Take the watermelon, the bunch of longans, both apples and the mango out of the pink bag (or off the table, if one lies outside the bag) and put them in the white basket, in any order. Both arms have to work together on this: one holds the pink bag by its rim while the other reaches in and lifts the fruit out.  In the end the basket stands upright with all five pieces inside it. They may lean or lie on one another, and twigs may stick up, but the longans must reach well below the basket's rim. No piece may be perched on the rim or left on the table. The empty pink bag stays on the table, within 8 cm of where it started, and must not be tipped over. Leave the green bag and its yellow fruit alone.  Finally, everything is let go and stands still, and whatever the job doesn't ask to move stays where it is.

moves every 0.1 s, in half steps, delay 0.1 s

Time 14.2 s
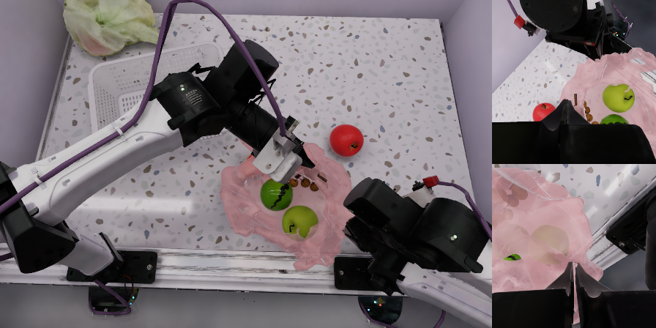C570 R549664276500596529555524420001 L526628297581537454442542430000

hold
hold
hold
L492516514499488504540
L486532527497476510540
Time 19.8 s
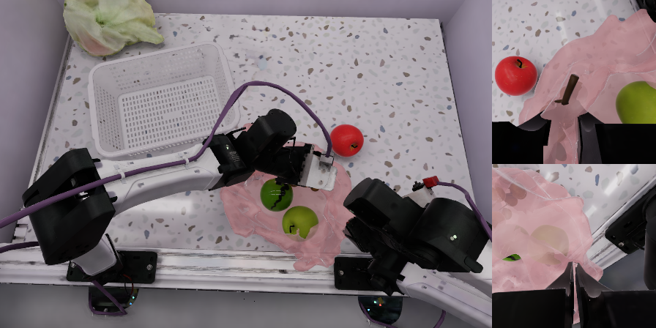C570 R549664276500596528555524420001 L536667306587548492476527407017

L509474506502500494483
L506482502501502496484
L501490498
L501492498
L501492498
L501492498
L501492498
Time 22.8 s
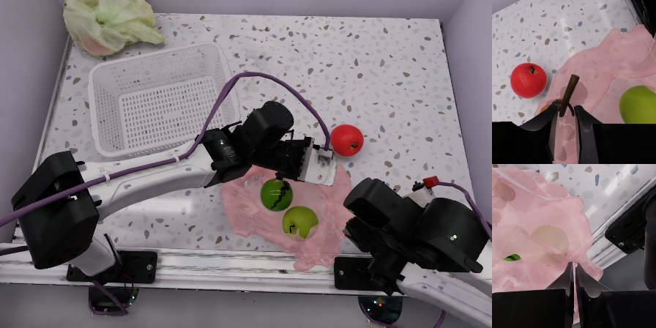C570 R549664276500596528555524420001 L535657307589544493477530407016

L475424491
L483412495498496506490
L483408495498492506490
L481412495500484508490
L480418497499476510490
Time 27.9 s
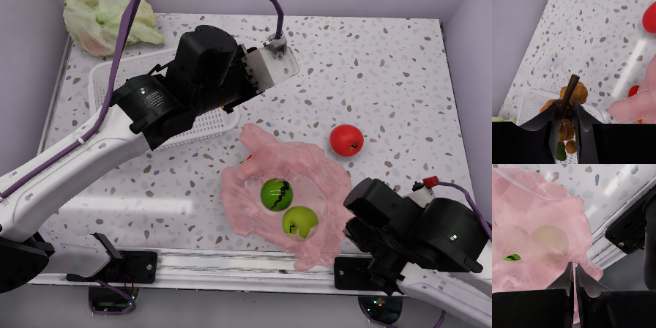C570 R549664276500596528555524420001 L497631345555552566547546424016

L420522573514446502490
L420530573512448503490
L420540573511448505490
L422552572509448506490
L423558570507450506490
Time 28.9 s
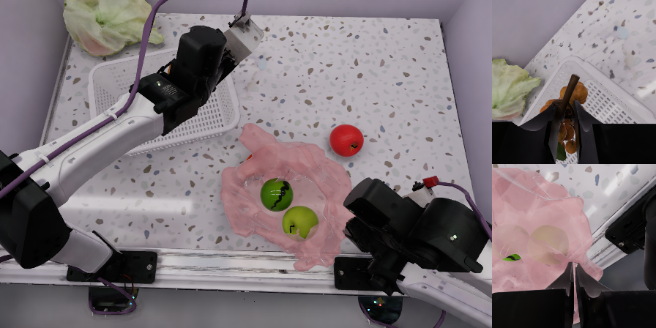C570 R549664276500596528555524420001 L477645368517546587572555457016

L436574545507462504490
L451576528507470504490
L465578515505478504490
L471568507506484502490
L476556506504486499490
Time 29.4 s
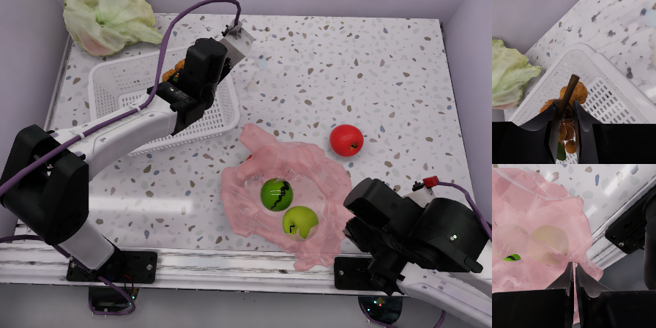C570 R549664276500596528555524420001 L471660374505545589575558467016

L478532504504486499526
L478516504504488499526
L475508501504488501524
L476512498501488502500
L472518495497488503500
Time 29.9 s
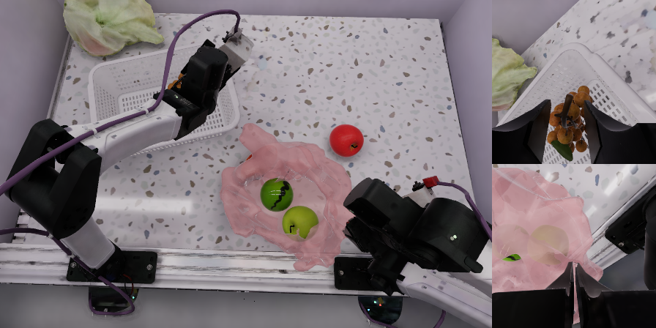C570 R549664276500596528555524420001 L472663375505541591577557470041

L471522492496488505500
L489500487495490505500
L508474486497494503500
L532448474493500504500
L554426463491506504500
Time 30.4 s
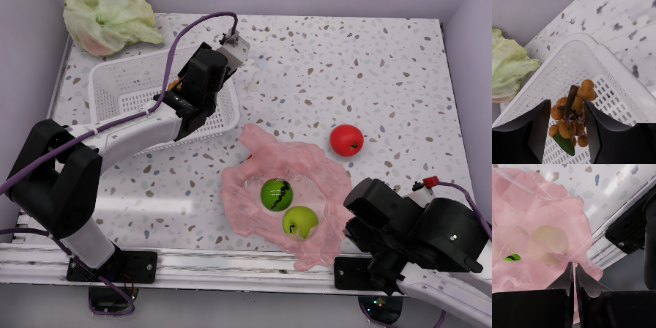C570 R549664276500596528555524420001 L469664374498543590576559473041

L548432468493508502500
L528450472496506501500
L501468482
L492472492
L495468495
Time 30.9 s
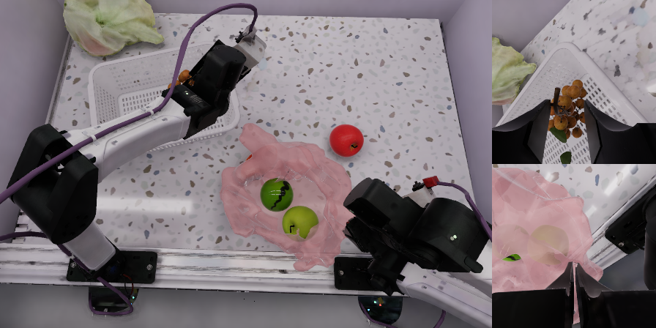C570 R549664276500596528555524420001 L477659370502546589574559468041

L497466495
L499466498
L502470501
L503480503
L501496502
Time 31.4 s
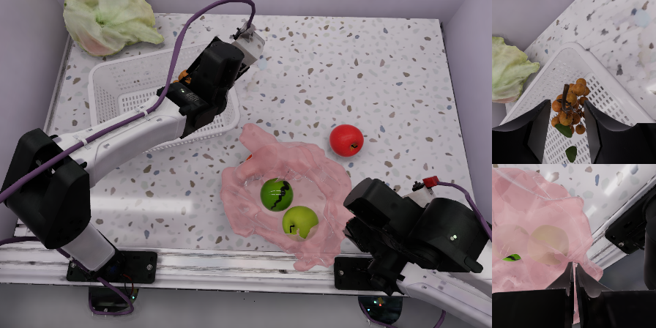C570 R549664276500596528555524420001 L476654370502545589575558469041

L502506501
L500508500
L502506501
L502506501
L502506501
L502506501
L502506501
L502506501
L502506501
L500506500
L500506500
L500506500
L500506500
L500504500
L502504501
L514492479493508502540
L528480458486514505540
L542472437479522509534
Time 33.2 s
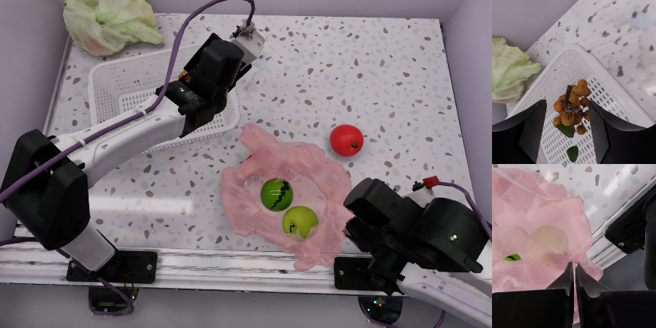C570 R549664276500596528555524420001 L476655369501547588574559467079

L555460422473530507507
L556458409469534508500
L547460403464536511500
L542466399459538512500
L541474397456540515500
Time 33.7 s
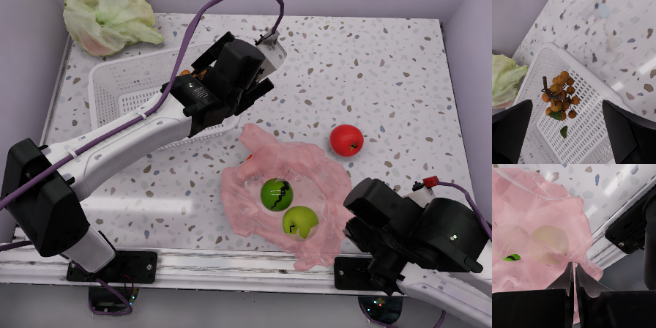C570 R549664276500596528555524420001 L487649357513561578562556446085

L539484397454540516500
L537494396451542520500
L536508398450544524500
L534526397447546527500
L531534394446546529500
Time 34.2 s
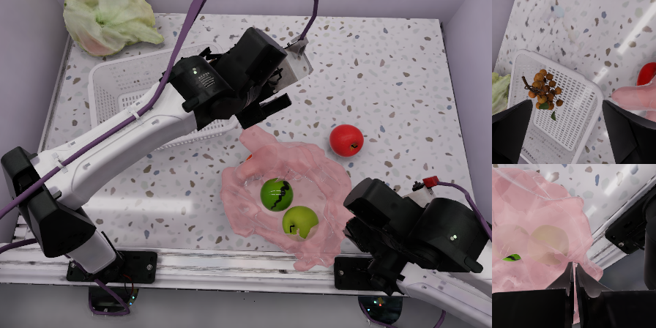C570 R549664276500596528555524420001 L496643344524575562548547425085

L529532394447546527500
L529530394448546525500
L527530393448548525500
L525536393448548525500
L524540390448548525500
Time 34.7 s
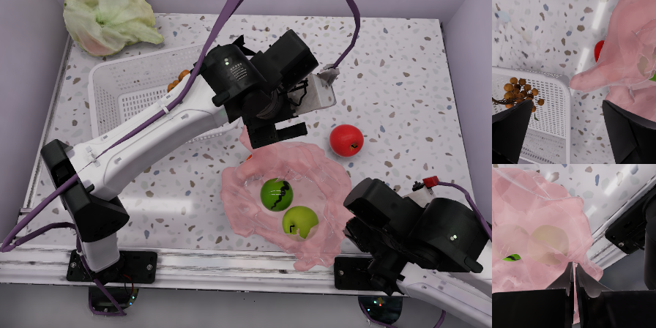C570 R549664276500596528555524420001 L505646330526590535523530407085

L522548390448548525500
L521552392448548525500
L516562397449546526500
L512570404450544524500
L502572416453540520500
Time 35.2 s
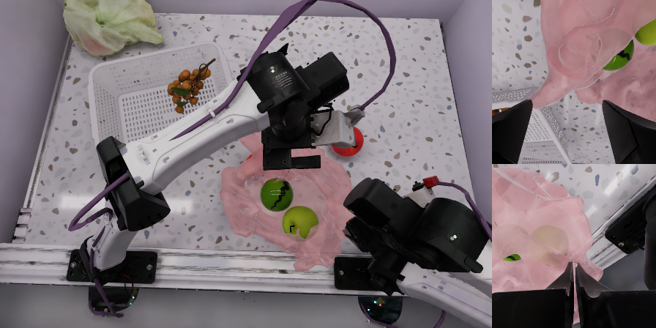C570 R549664276500596528555524420001 L512655316520598507497508400085

L499564429458534516500
L497552443464530511500
L494534453473522509500
L491534458475518508500
L488534461479514509500
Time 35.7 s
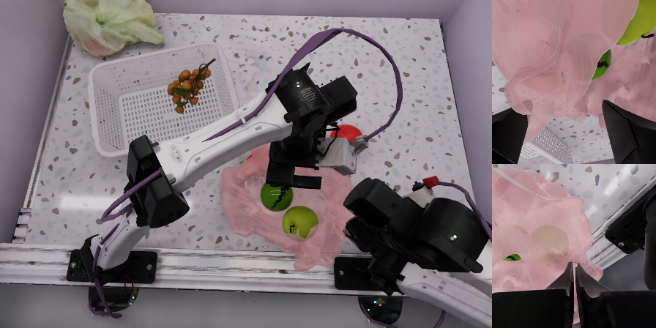C570 R549664276500596528555524420001 L515665309513599490482492402085

L487534463479514509500
L487534463481512507500
L492532467482512505500
L492532467482510505500
L494526467482510504500
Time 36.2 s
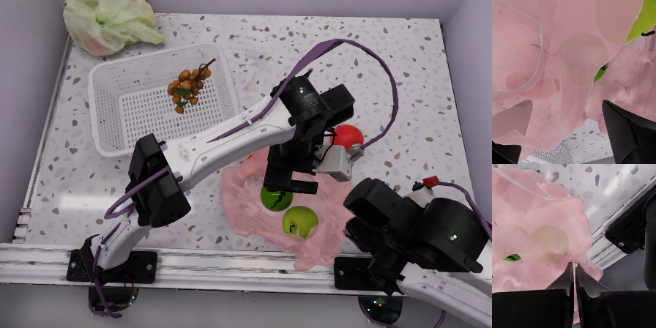C570 R549664276500596528555524420001 L514670308510598485479487403085

L494528467482510505500
L492526467484510506500
L492520469484508506500
L492516469484508504500
L489512470484508504500
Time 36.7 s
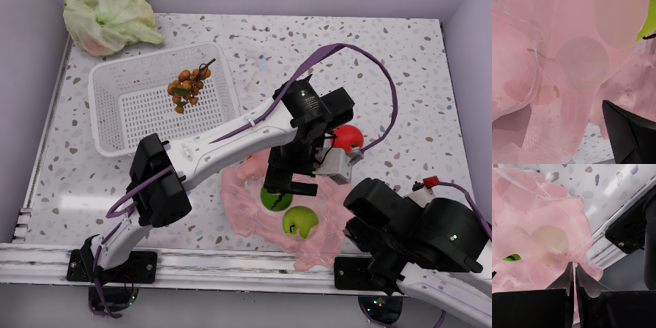C570 R549664276500596528555524420001 L514672307510598484478486403085

L489512470484508506500
L489512470486506506500
L490510475486506505500
L489508478490504506500
L490504485493502504500
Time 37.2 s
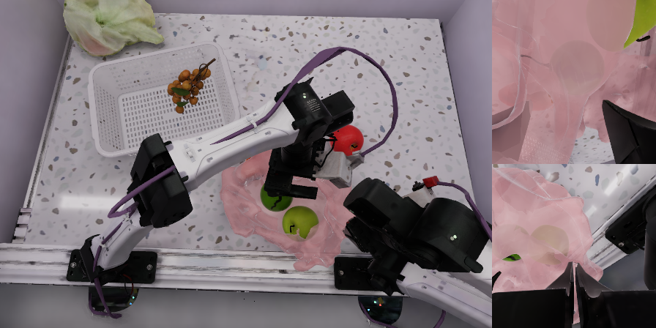C570 R549664276500596528555524420001 L514673305509597479475482405085

L491500494
L494500498
hold
hold
hold
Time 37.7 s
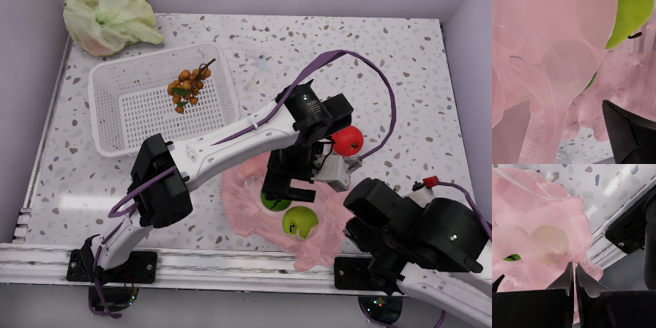C570 R549664276500596528555524420001 L513673303508597477475479406085

hold
L499520498498496499500
L498542493497492497500
L501552490495490495500
L514540494501490488500
L531516502505492481500
L532506503507494481500
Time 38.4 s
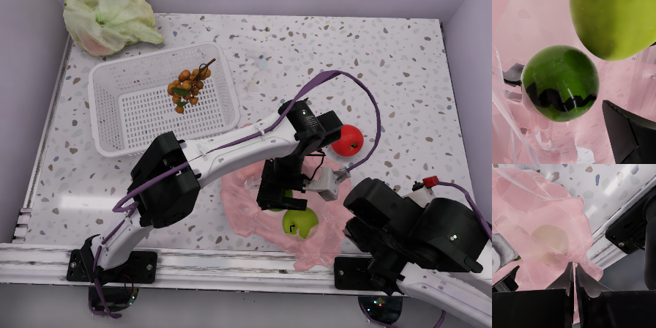C570 R549664276500596529555524420001 L509686300501596471478472407085

L531500502509494482500
L529502500509494484500
L526504497509496484500
L526502497506496485500
L523494500506496485500
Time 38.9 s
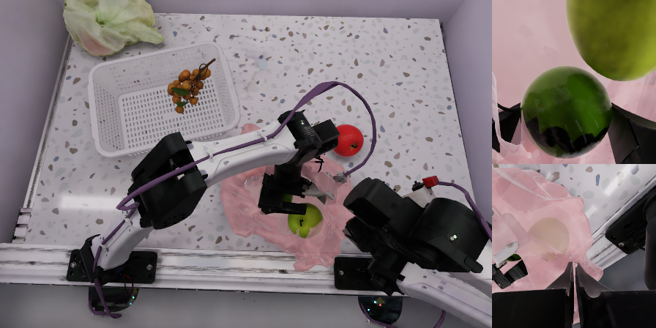C570 R548664276500596529555524420001 L511692299504596472479474406085

L522488502506496487500
L520488501505498489500
L518486501505498489500
L518486503505498489500
L518484503505498489500
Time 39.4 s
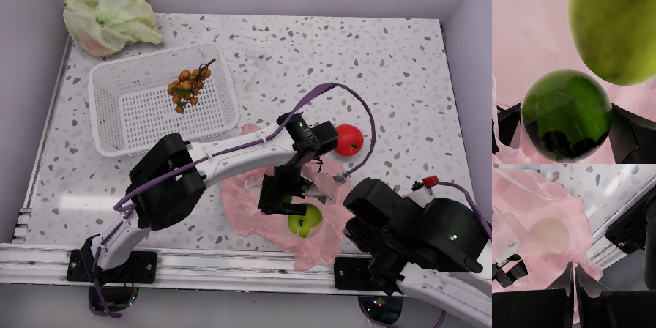C570 R548664276500596529555524420001 L511693299505596473479475405085

L518484503505498491460
L518484503503498490460
L516482502503500490460
L512482503502498492460
L506460502502498494460
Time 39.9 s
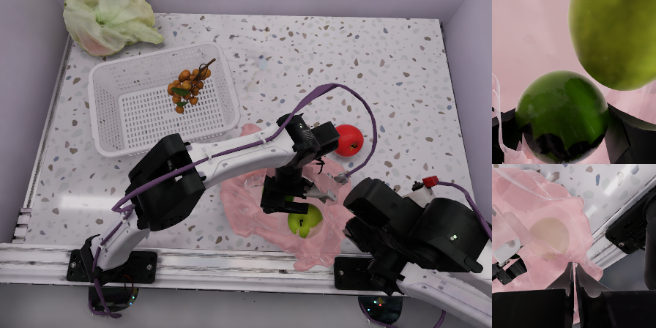C570 R548664276500596529555524420001 L512693299508596474479476405076

L502436501504498495490
L498402499504496495490
L495372496504492495490
L493352496505482497490
L485348494504470499490
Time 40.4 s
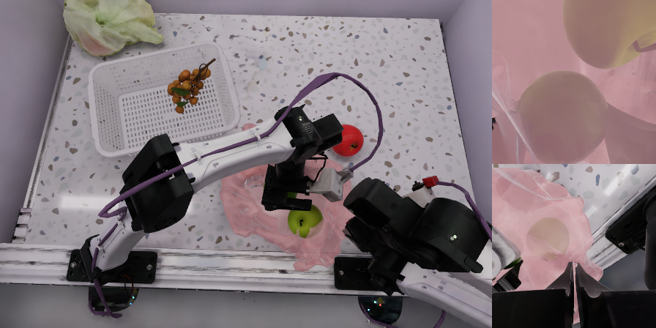C570 R549664276500596529555524420001 L513683299511596475480478405076

L477354492506462502490
L471362492506454502490
L456380502507452504490
L444394516509452506490
L450428517507464506490
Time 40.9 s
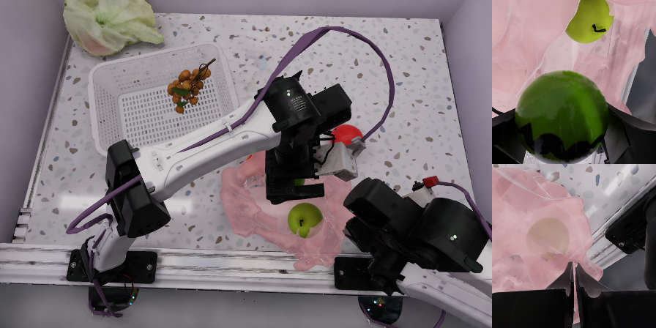C570 R549664276500596529555524420001 L513659298520596481498481402076

L461456521507476506490
L474478518507484506490
L484488514505492505490
L488490513505494504490
L490490514506496502490
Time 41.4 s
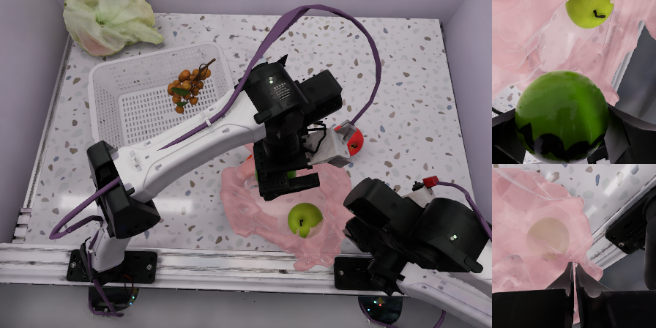C570 R549664276500596529555524420001 L508653298519597483509481402076

L494490515506496502490
L496492514506496500490
L497492510
hold
hold
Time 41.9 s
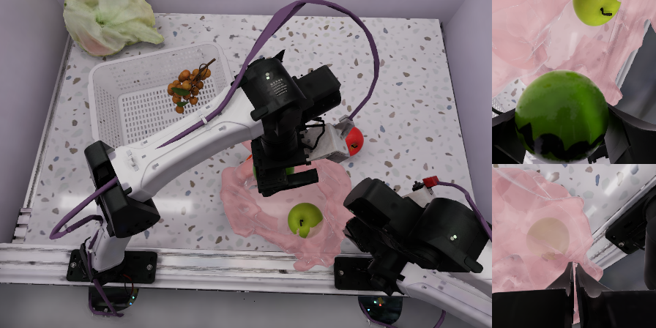C570 R549664276500596529555524420001 L507651300519597487512484402076

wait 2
L479498515501500498490
L458496534503498497490
L436498551506496493490
L433500563507496489490
L437506564510500486490
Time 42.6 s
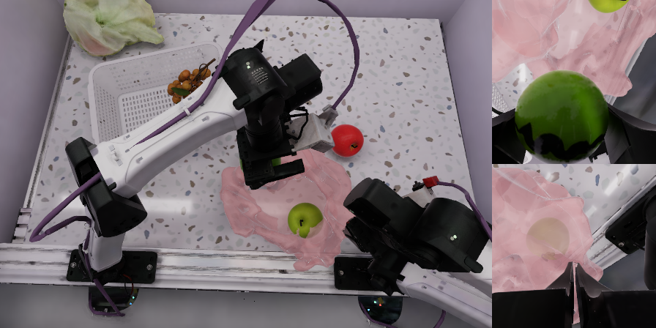C570 R549664276500596529555524420001 L499650305519597488517485403076

L446512562510502486490
L448518561510502486490
L450518563511502484490
L450520563511502484490
L450520563509504482490
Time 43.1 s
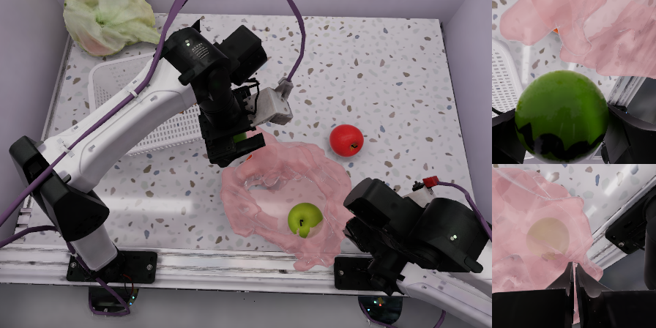C570 R549664276500596529555524420001 L484651316524597495523489403076

L452522562510504480490
L455524560510504480490
L455526560512504480490
L456526563512504480490
L456528563512504478490
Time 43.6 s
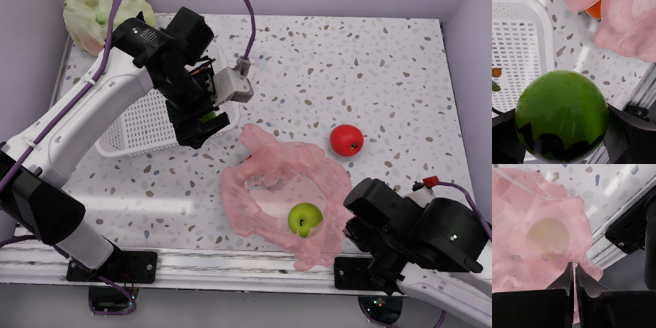C570 R549664276500596529555524420001 L469654327531595502529492405076

L456532563512504478490
R498500501 L456536563512504478490
R497500503500496500499 L458536561514504479490
R496500507500494500499 L460538564514504479490
R494500509500490500499 L460542562514504481490
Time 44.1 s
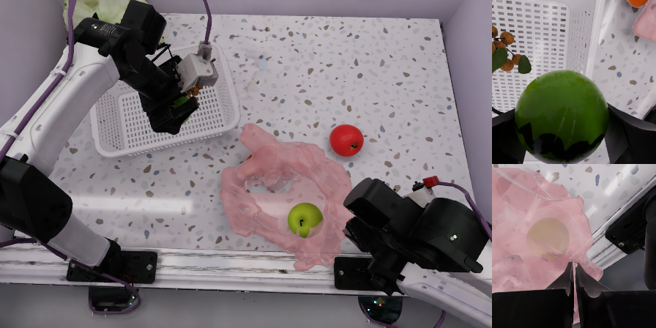C570 R549664276500596529555524420001 L454660339538592510535495407076

R491500510500488500499 L462548562514506481490
R487500511500484500499 L465558561514506481490
R485500510500482500499 L470574556511506482490
R483500510499480502499 L475588553509506482490
R483498510499480502499 L487602546507506483490
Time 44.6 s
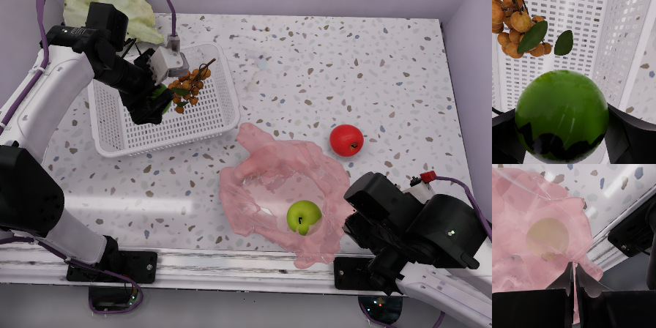C570 R548664278499596529558524422001 L443666348543588519540500408076

R483498510499478502499 L496610538507506483490
R481498507498478501499 L509610529506508487490
R481500507498476501499 L516606523506508487490
R482500505498478501499 L519594522505508489490
R484500506498478501499 L518582517505508491490
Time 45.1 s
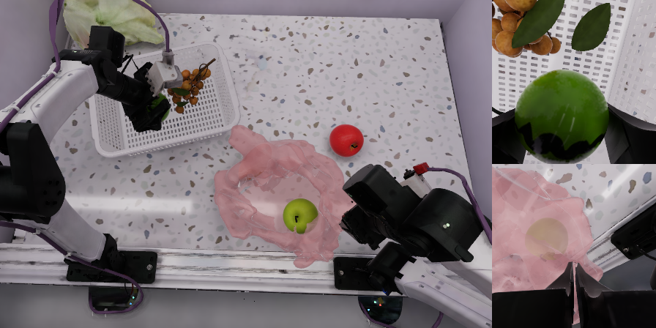C570 R547664280498596529563524426001 L440681350546587520541499409076

R484500504499480502499 L517560515505508491514
R484500504499480502499 L517542513503508490511
R487500501499484502499 L516532509502508492510
R490500499498486501499 L515530504498508491500
R492500500498488501499 L504512495498508493500
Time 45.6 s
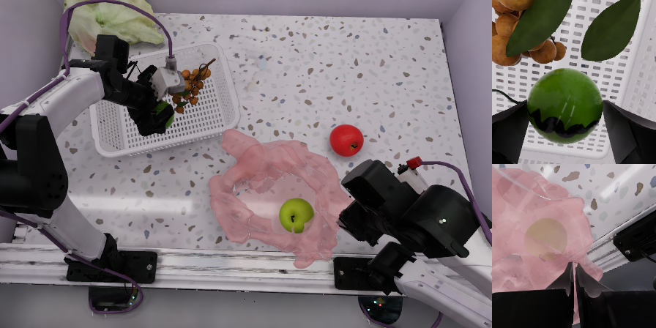C570 R546664281496596529567524430001 L441686353547586523540502408085

R492500498498490501499 L491494487496506493500
R492500498498490501499 L479466484496508493500
R492500498498492499499 L473438478493508494500
R494500498498494499499 L478424484496510493500
R497500497 L485408486498514491500
